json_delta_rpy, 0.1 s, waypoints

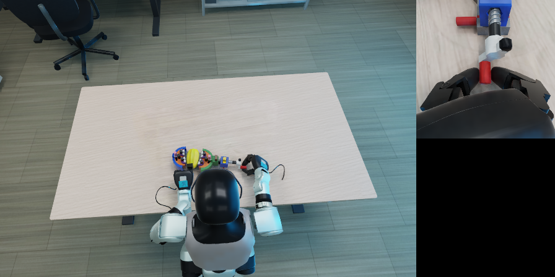R 301 -144 25, 10 63 -77, 99 -16 -1, 13, tips -10 72 124, -9 92 122, -47 42 56. L 291 116 36, 62 -15 -77, 74 -19 64, 0, tips 8 77 122, 8 84 125, 46 40 54. Camera -112 27 1105, 47 -1 -88, -5 -100 -2

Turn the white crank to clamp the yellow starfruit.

{"right": {"position": {"x": -4.8, "y": 7.7, "z": 6.8}, "rotation": {"roll": 0.1, "pitch": -0.1, "yaw": -0.6}, "grip": 0.00, "thumb": {"thumb_x": 0.0, "thumb_y": 0.1, "thumb_z": -0.1}, "index": {"index_x": -0.2, "index_y": 0.6, "index_z": 0.2}}, "left": {"position": {"x": -4.8, "y": -0.1, "z": 2.5}, "rotation": {"roll": -0.1, "pitch": 0.0, "yaw": -0.1}, "thumb": {"thumb_x": 0.0, "thumb_y": -0.2, "thumb_z": 0.0}, "index": {"index_x": 0.1, "index_y": 0.4, "index_z": 0.2}, "middle": {"middle_x": 0.0, "middle_y": 0.0, "middle_z": -0.1}}}
